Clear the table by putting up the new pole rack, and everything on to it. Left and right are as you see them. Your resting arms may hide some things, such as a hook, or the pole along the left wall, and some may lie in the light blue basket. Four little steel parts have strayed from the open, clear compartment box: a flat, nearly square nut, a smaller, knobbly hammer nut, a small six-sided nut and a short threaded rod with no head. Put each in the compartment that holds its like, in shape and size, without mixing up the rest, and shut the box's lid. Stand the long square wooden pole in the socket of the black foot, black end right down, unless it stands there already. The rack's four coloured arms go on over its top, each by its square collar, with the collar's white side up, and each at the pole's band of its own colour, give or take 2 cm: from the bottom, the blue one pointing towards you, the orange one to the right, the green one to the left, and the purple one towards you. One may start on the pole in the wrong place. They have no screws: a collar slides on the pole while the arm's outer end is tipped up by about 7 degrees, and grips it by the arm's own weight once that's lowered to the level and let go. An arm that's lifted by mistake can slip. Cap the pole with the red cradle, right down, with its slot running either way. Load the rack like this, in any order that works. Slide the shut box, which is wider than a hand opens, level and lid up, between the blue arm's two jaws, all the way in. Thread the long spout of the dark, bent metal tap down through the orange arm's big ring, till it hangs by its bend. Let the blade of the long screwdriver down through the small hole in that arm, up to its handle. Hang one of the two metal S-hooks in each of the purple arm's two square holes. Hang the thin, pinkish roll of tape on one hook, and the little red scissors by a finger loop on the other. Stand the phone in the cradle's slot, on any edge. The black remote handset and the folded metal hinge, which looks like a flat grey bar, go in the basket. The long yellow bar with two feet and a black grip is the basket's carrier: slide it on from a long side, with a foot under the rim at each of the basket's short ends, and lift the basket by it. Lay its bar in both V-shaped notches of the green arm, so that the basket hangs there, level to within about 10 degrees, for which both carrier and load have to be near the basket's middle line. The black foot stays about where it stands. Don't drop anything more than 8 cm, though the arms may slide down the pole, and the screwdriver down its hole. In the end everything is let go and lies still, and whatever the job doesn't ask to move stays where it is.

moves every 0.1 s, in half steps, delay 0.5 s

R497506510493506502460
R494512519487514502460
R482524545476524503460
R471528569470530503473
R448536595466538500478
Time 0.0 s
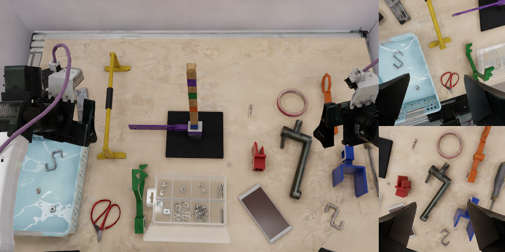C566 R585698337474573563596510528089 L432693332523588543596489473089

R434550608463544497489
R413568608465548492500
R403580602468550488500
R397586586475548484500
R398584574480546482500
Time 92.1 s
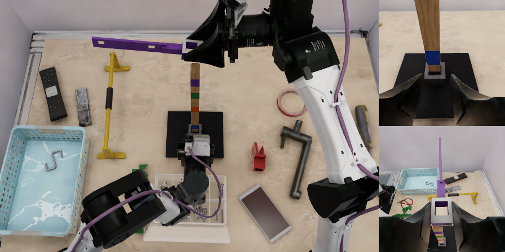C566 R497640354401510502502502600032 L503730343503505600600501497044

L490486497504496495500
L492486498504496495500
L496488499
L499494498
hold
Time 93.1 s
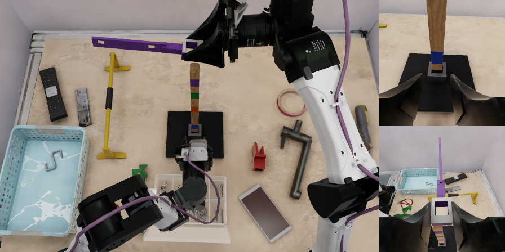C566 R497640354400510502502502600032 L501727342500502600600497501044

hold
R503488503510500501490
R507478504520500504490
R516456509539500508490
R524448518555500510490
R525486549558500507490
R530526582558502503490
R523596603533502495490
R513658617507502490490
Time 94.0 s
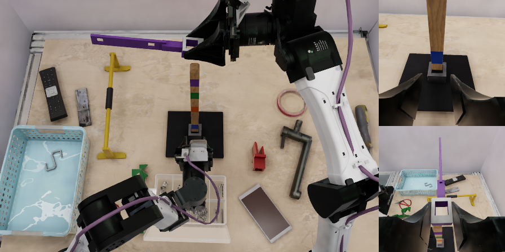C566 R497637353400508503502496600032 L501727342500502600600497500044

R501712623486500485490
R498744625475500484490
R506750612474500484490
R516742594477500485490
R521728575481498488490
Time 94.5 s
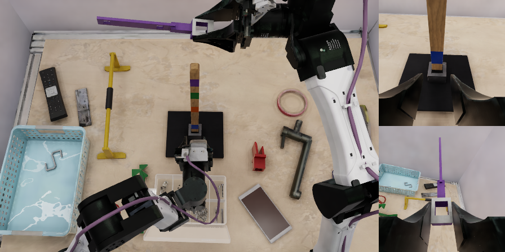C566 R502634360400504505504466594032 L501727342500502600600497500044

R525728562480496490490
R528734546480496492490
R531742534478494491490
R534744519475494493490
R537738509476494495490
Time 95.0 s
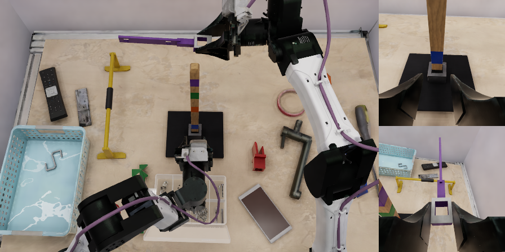C566 R503672378401514506503480598032 L501727342500502600600497500044

R532722497478494496490
R528704492482494499490
R518670489487494500490
R510644486491494503490
R507614483491494503490
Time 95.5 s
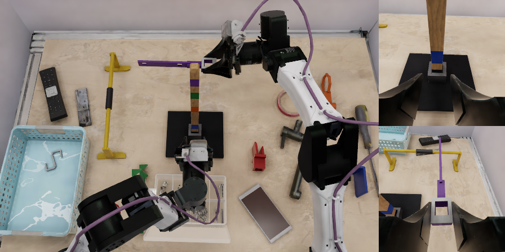C566 R508707384402521505503491600032 L501727342500502600600498500044

R507596483491496503490
R508576481491494503490
R508568480488494505490
R508562480488494505490
R508560480488496505490
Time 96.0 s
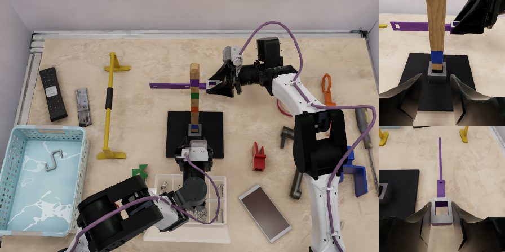C566 R511732384403523503503497600032 L501727342500502600600498500044

R508558480486496504490
R509560478486496504490
R508554481485496502490
R507540485489498501490
R503516490494498500490
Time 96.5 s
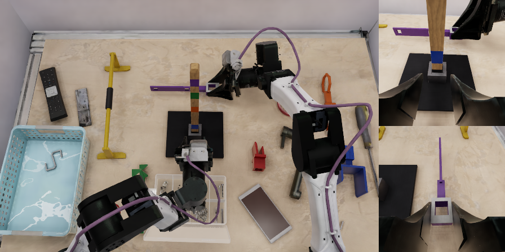C566 R511734385403523504503495600032 L501727342500502600600498500044

R499500496
R499500496
R499500496
R499500496
hold
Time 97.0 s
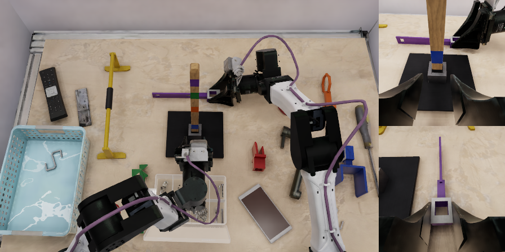C566 R512741382402521501501500600032 L501727342500503600600498500044

hold
R499500498497502497519
R498500499497502497519
R500500500499502498518
R500496508
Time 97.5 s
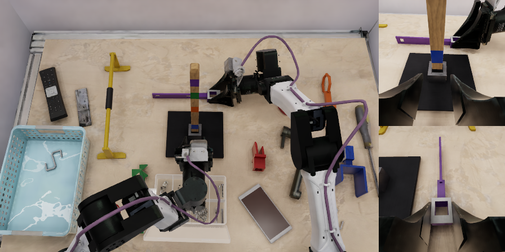C566 R512741382402521500500500600032 L501727342500503600600498500044

R501494511506502500500
R499494510506502500500
R499492510506500500500
R510488501
R523484494500498500500
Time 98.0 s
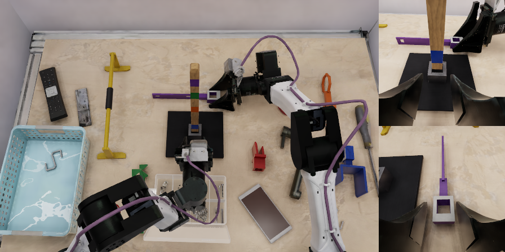C566 R513742381402522499500504600050 L501727342500503600600498500044

R546470493
R567454493
R570444502501500502500
R562438508505500504500
R531448501507496506500
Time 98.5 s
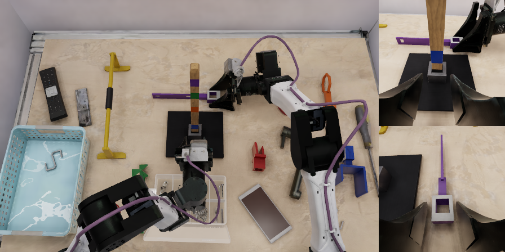C566 R513743381403522500500503600050 L501727342500503600600498500044

R509458492504494507500
R497470489502494509500
R493474488502494509500
R493472489502494509500
R492472491502494509500
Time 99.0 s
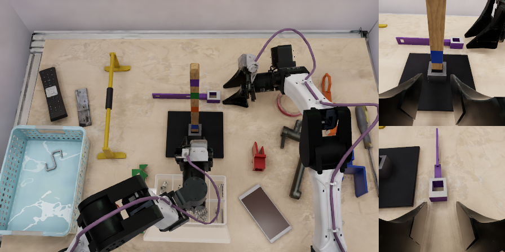C566 R525738384403525503504503600050 L501727342500503600600498500044

R492474491502494507500
R495476496503496505500
R496480501
R497484503
R497490503
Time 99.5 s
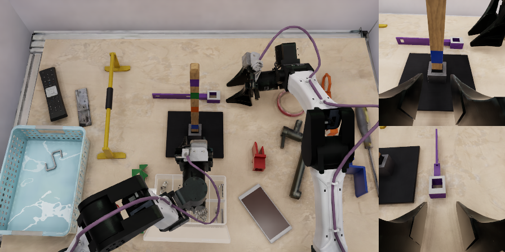C566 R526738383403524502503503600050 L501727342500503600600498500044

R499494502
R499496502
hold
hold
hold
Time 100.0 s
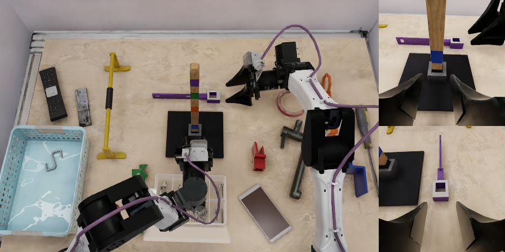C566 R525735382402522500501502600050 L501727342500503600600498500044

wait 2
R511496497497506495474
R523494494495510490474
R547490476487522480481
R570490467479532471500
R601496441468546459500
R629496432464558452500
R655504415456570445500
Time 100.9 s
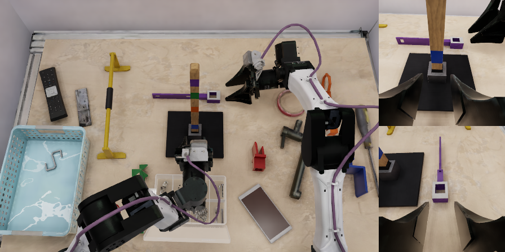C566 R525733381402522501501502600026 L501727342500503600600498500044

R666510406451578441500
R670518405446584442500
R674528400440590442500
R673538395437594446500
R670542386438598448500
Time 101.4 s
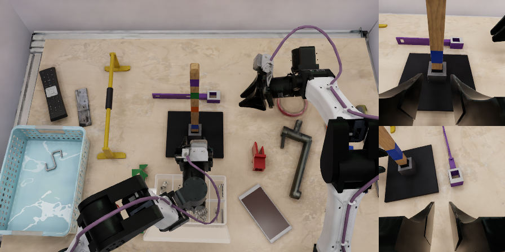C566 R539725367410541516524515596024 L501727342500503600600498500044

R663542374440602451500
R658538364443604454500
R646532360449602455500
R637532357454600459500
R614534369460588465500
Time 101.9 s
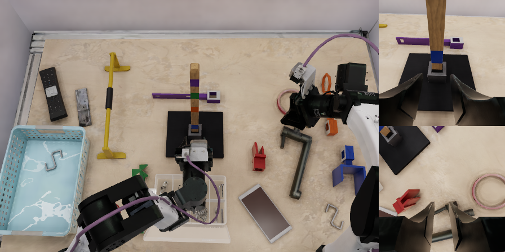C566 R568718350442571539570520568024 L501727342500503600600498500044

R596536383466576469500
R570536412471558477500
R553536434476542482500
R538536457480530490500
R529536471483520493500
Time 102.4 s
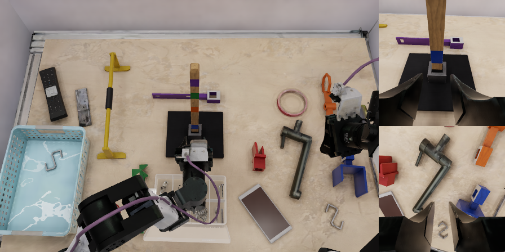C566 R591716327484589543598509518024 L501727342500503600600498500044

R523534480485516495500
R520534483485514495500
R519534485487512496500
R519532485487512496500
R516530488489510497500
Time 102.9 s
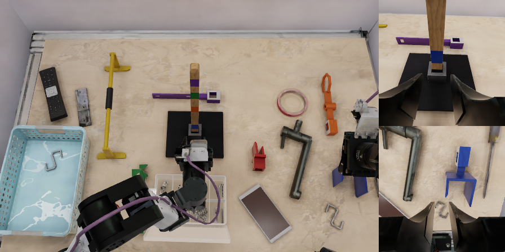C566 R598716317500592539600501496024 L501727342500503600600498500044

R514522496490506497500
R508516500494504498500
R505506506
R502500507
R500496506
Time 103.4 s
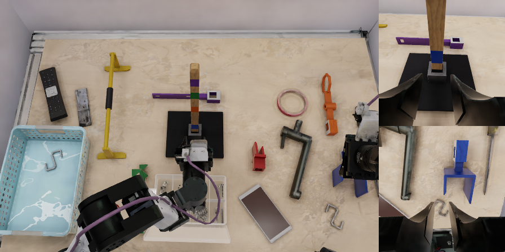C566 R599719314502593536600500492024 L501727342500503600600498500044

R501498504
hold
hold
hold
hold
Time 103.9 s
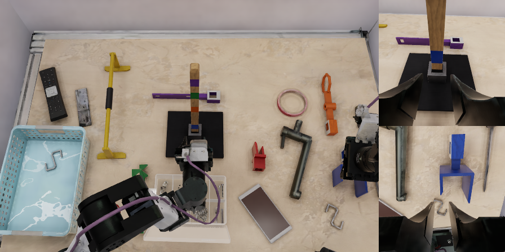C566 R600721314504594533600499490024 L501727342500503600600498500044

R502508509502498499500
R504516516505498497500
R505540525505500497500
R506560529
R505570526
R503568526
R500550521502500499500
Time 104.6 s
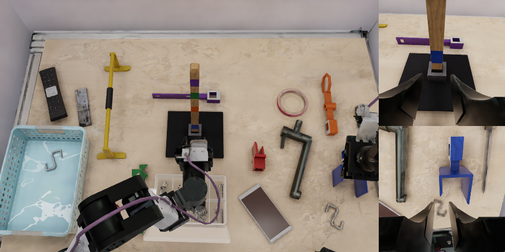C566 R600721315505594534600499490024 L501727342500503600600498500044

R499536516
R500520515
R497510510
R496504507
R496504505
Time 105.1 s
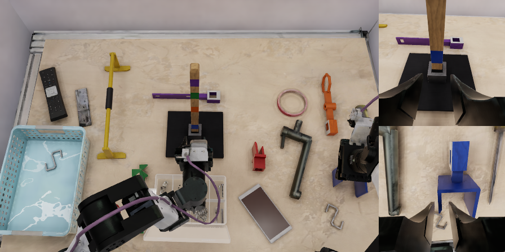C566 R601734317504594533599499490024 L501727342500503600600498500044

R495504503
R494504500
R494504498
R496504499
hold
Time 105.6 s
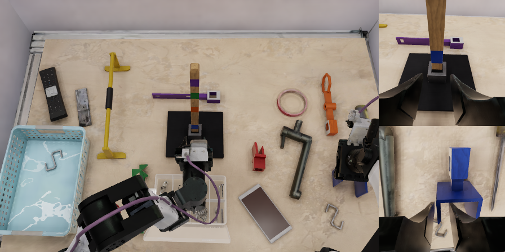C566 R602735318505594535599499489024 L501727342500503600600498500044

hold
hold
hold
hold
R500498500499500502476
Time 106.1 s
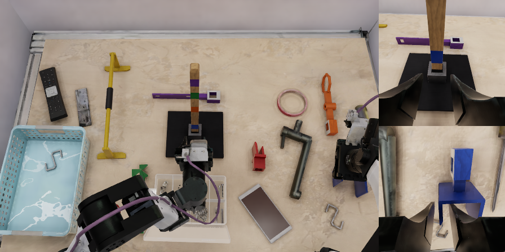C566 R601736319505594534599499490024 L501727342500503600600498500044

R500498500499500502476
R500498500499500502484
R500498500500500500495
R500498500498500499495
R500498500498500499495
hold
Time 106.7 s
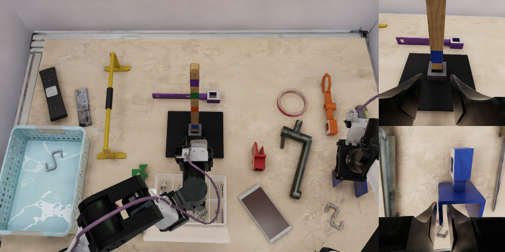C566 R601736319505594534599499490006 L501727342500503600600498500044

hold
hold
hold
hold
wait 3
R498488493498500501495 L496492499497502503540
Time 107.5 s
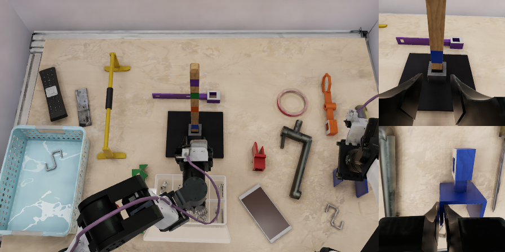C566 R601736319505594534599499490006 L501727342500503600600498500044

R496476486494500505495 L494484498496504507540
R489444497500504506495 L483458495495506509534
R484414512508508509495 L471426493495508509506
R459386546524516518495 L447388482496512507500
R432366574539522529495 L428372474495514509500
R401354585546524541495 L420390474494514513500
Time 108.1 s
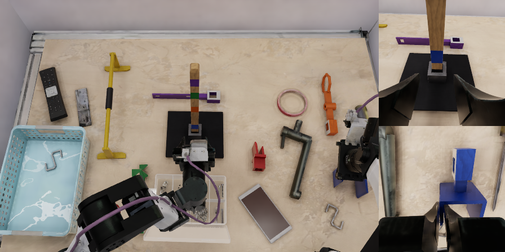C566 R600736317504595531599499490006 L501728342500504600600500500083

R384350586549524552495 L426418476492516514500
R374346573545522559495 L436458470487522521500
R369340561542518563495 L439486465486526527500
R366332543538514568495 L457488477483538530500
R366324531536510569495 L475478493483548530500
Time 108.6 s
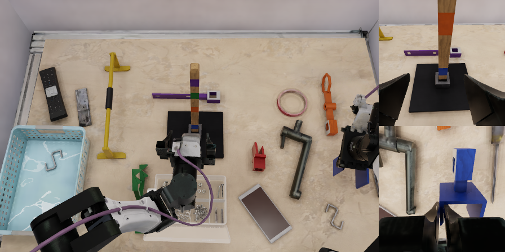C566 R594718326500591541598508482006 L494705339506502600600497494088

R367318510531506570495 L484468497481554528500
R368314496527502571495 L490456493482558524500
R371312478522496571495 L507444492486562519500
R374310462520492573495 L516440494487564515500
R378308447515486575495 L521446494488566513500
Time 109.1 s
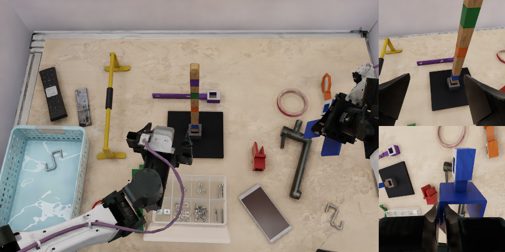C566 R572693339478577560587543477006 L484692335520506598598503480088

R380304435512482577495 L518450489486566512500
R377310442509474580495 L513450479485564508500
R373318449507468581495 L509448471486562504500
R379350472507464575495 L503446463487562502500
R387378493507464567495 L497446455487560500500
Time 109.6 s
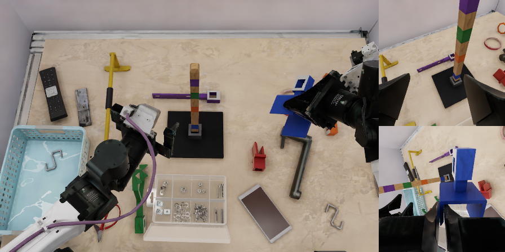C566 R549665337453557567564575482006 L481679339547515587587508452088

R406412514507468554495 L495432467489558497500
R423436521508472544495 L495420482491556495500
R438450519510476536495 L498430501495542494500
R448456514511478533495 L497450510497530497500
R453464511512480531495 L501484498496520499500
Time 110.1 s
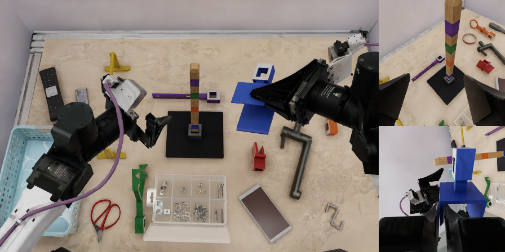C566 R526640330425532558530594486006 L479665338570519568569505428088

R455470512510480528495 L500494492498512499500
R453478509509478526495 L499500489500508500500
R454480507510478524495 L498498493
R459490504508480521495 L497498495
R465496500507482517495 L495498494
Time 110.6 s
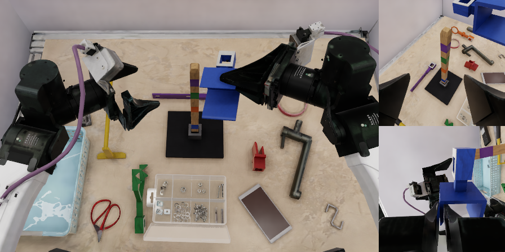C566 R514637336414519547513598483006 L477652341583518552553502415088

R478490496511486514495 L495498496
R488484492512490510495 L497498497
R497484491512492508495
R499484489513494506495
R499486489513494506495
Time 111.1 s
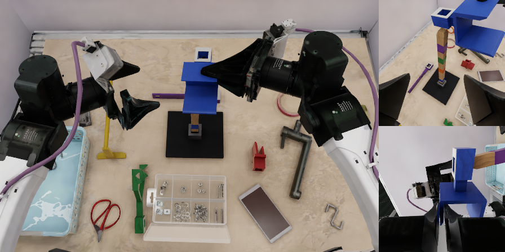C566 R505639339409512539504598479006 L478652340585518550550501414088

R498486491513494506495
R500486492513494506495
R500484492511496505495
R502486494510498503495
R503488497506500502495
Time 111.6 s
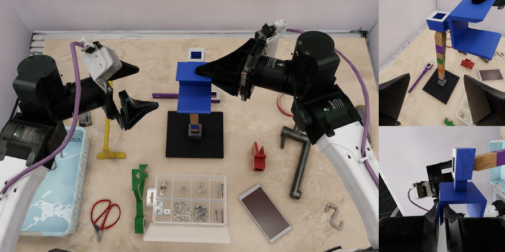C566 R504639339408510537502598479006 L477652340585518549550501413088

R503490497
R502494499
R502494499
R502494499
R502494499
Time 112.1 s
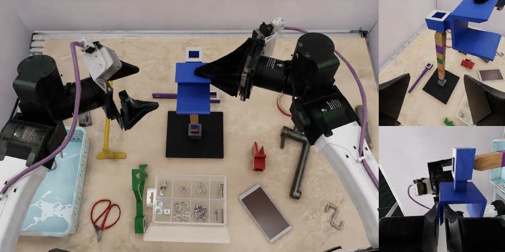C566 R503638339406507535501599483006 L477652340585518549550501413088

R502494499
R502494499
R502496499
R502494499
R502496499
R502496499
